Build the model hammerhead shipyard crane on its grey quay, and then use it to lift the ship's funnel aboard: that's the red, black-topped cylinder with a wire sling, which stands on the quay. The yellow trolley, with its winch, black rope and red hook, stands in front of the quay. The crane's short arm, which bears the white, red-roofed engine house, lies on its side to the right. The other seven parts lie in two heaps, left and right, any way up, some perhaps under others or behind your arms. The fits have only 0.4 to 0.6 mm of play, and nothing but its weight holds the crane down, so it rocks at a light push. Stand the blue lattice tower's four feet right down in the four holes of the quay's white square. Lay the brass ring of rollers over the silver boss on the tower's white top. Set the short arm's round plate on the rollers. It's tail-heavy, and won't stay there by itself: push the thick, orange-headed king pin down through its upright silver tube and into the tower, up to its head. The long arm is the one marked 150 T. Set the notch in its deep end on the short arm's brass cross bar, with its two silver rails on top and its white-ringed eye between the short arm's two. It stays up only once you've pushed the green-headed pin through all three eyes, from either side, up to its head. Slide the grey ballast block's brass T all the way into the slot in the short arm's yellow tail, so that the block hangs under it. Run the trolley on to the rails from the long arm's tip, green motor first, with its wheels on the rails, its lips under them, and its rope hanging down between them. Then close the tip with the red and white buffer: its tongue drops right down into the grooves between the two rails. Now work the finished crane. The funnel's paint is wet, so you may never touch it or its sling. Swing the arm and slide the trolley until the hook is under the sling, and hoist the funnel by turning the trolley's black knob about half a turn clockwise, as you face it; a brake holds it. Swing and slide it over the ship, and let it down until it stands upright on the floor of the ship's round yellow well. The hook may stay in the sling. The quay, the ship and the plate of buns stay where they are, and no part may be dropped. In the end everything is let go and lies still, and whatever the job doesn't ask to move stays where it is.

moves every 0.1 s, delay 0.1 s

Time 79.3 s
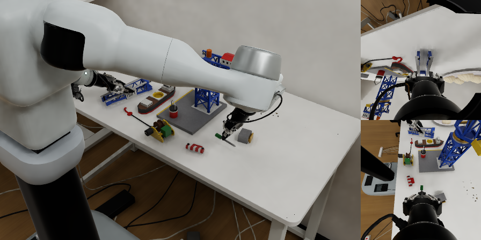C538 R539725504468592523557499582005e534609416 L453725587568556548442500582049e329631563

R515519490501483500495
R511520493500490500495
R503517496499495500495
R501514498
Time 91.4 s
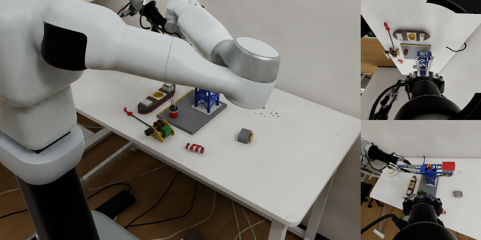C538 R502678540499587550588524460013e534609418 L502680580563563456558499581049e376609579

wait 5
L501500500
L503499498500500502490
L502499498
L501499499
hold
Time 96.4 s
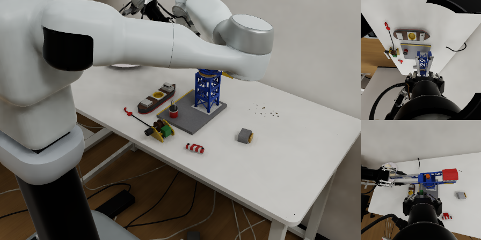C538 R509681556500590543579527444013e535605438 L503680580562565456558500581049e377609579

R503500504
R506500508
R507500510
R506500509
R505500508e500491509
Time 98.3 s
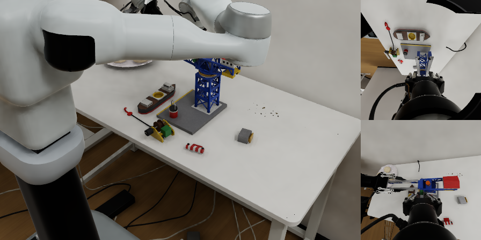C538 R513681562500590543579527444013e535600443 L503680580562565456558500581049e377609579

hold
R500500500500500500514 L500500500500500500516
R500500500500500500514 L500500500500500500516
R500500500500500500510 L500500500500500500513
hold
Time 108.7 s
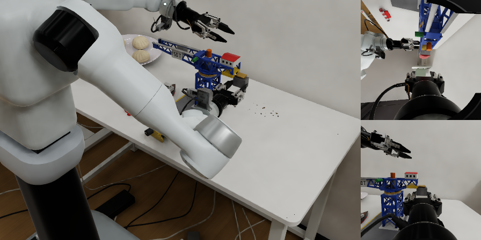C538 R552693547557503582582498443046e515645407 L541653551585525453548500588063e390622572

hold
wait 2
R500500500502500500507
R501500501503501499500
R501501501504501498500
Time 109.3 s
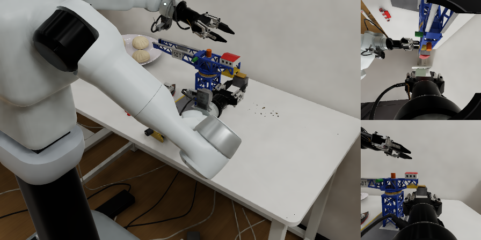C538 R552693547557501582582499443046e514645408 L541653551585525453548500588063e390622572

R501500501505501498500
R501501501504502498500
R501501501504502498500e487515502
R500500502504501499500e486515501
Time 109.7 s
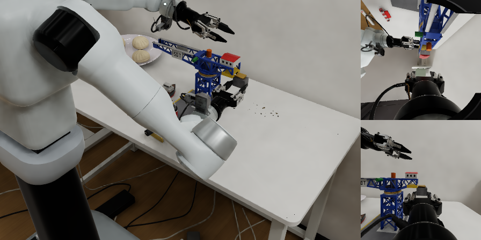C538 R552692548558494581581499442046e512649410 L541653551585525453548500588063e390622572

R501502501503501500500
R499501501
R498499502502501500500
R498499502e491509500
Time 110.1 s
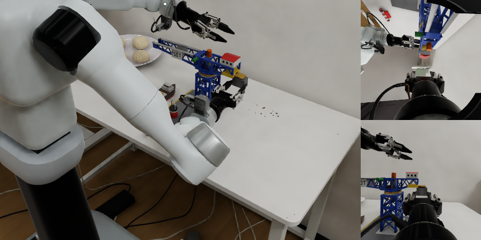C538 R552693548559492580581500441046e509652410 L541653551585525453548500588063e390622572

R497500503e490509499
R498501501
R498501500
hold
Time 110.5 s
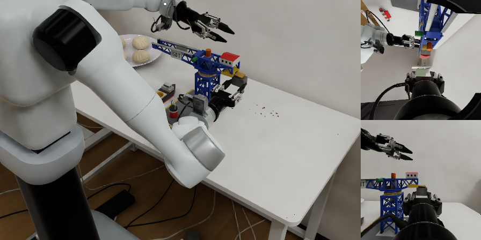C538 R552693549559491580580501440046e507654410 L541653551585525453548500588063e390622572

hold
R500500500
R501500499
R502500498
R504501497
R503500497498500501500e495502493
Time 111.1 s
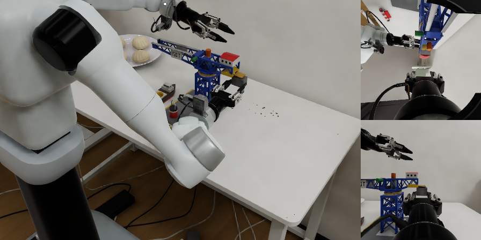C538 R552693549559492580581501441046e506654409 L541653551585525453548500588063e390622572

R502500497496500501500e496501491
R501498497497500502500
R501499498497499502500
R502498498496499501500
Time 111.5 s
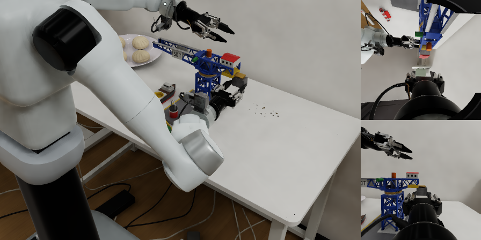C538 R551693548558498581581499442046e506653406 L541653551585525453548500588063e390622572

R502498497496500501500
R502498498496500502500
R501498499497500501500
R501497500
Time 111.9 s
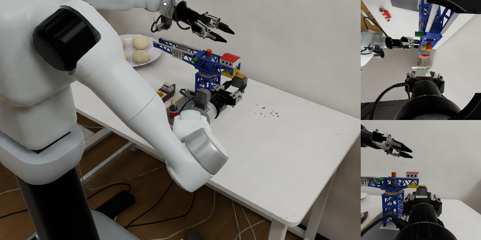C538 R551693547558503582582498442046e508651405 L541653551585525453548500588063e390622572

R500498501499500500500
R498498502
R498498503
R498499502
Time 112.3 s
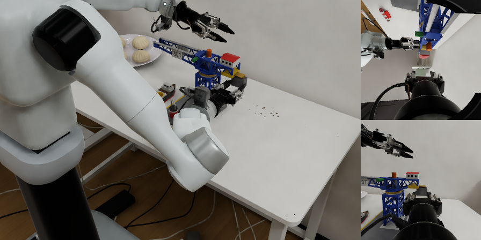C538 R551693548558504581581497442046e508651405 L541653551585525453548500588063e390622572

R499499502
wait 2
R501500500
R503500498
R502499497500502500500
R502499496500503500500
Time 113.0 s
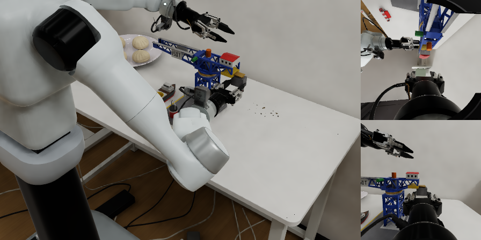C538 R551693547559504581581497441046e508651405 L541653551585525453548500588063e390622572

R499499498
hold
hold
hold
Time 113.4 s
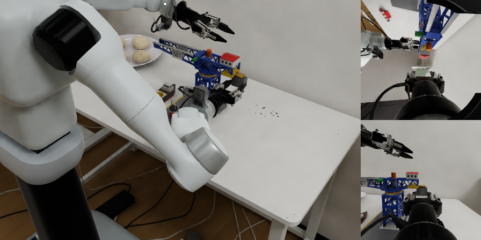C538 R551693547560504580580497440046e508651405 L541653551585525453548500588063e390622572

R500499499500501500500
R498499499500502499500
R497499501
R496500502
R497500502
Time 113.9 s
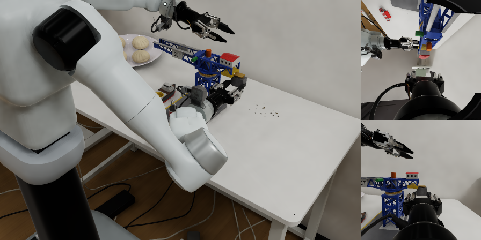C538 R550692547561504579579497439046e507652405 L541653551585525453548500588063e390622572

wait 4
R501500499
R502499498
R503499498
R504500497
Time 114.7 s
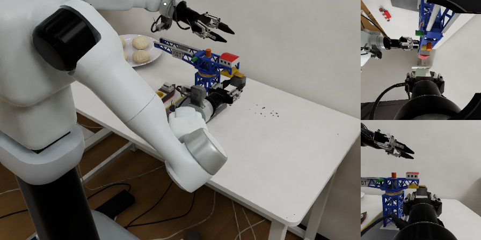C538 R550692547561504579579497439046e507652405 L541653551585525453548500588063e390622572

R503500497
R502501498500502501500
R501500499
R498500501
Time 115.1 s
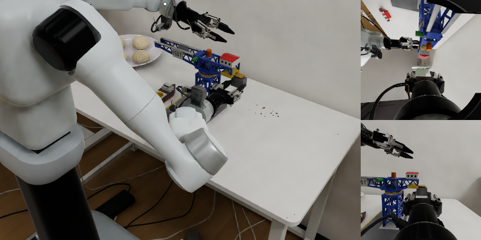C538 R550693546562504578579497438046e507652405 L541653551585525453548500588063e390622572

R498500501
R498500501
hold
hold
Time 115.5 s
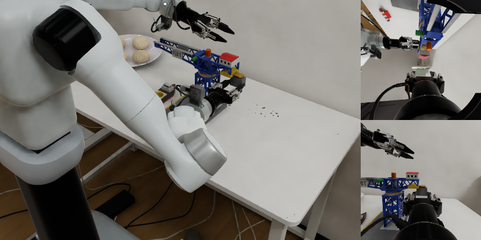C538 R550692547562504578578497438046e507652405 L541653551585525453548500588063e390622572

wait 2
R501501499
R502501498
R504500497
R505500497
R504500496
R502499496500502500500
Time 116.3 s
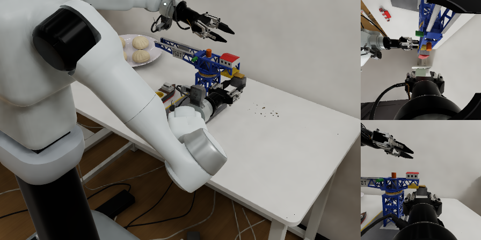C538 R550693546562505578579497438046e507652405 L541653551585525453548500588063e390622572

R502499497
hold
hold
hold
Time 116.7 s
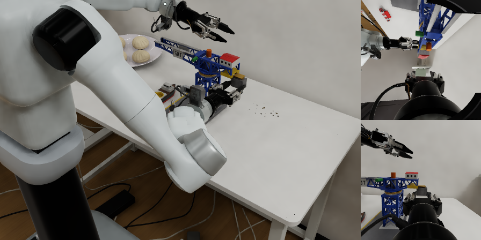C538 R551693545563505577577497437046e507652405 L541653551585525453548500588063e390622572

R500499500
hold
R499499501
R498499502
R497500502
R496500503
R497500502
R498500502
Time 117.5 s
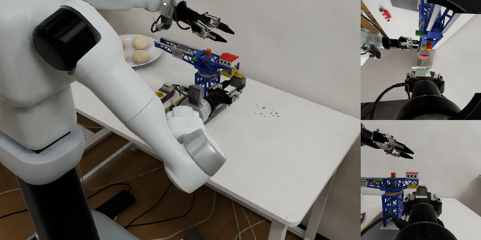C538 R550692546564505577577497437046e507652405 L541653551585525453548500588063e390622572

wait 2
R500500500
R502500499
R503500498
R504500497
R503500497
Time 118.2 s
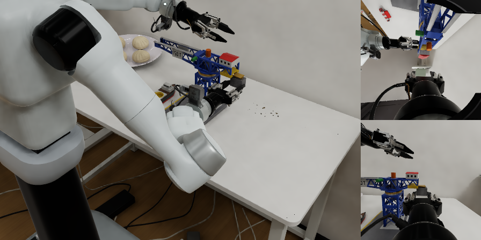C538 R550693546563505577577497437046e507652405 L541653551585525453548500588063e390622572

R502500499
R502500499
R502500499
R502500499
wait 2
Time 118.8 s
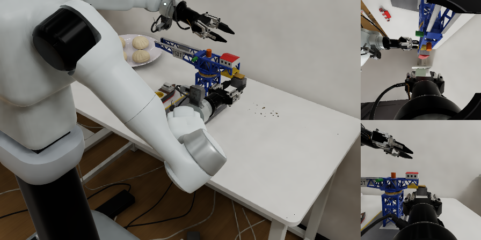C538 R551693545563505577577497437046e507652405 L541653551585526453548502588063e390621572

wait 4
L502496501495499505500
L504493502490497510500
L509483502481492518500
L512478501474487525500
L514477500472482526500
